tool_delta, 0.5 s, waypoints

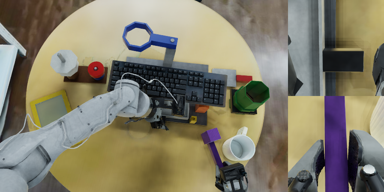R 273 859 20, -21 57 79, 96 0 27, 22. L 84 854 196, 57 82 -5, -10 1 -99, 70. Camera 918, 0 95 31, 100 0 0

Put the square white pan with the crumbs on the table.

R500500500500500500478 L480504529499500500501
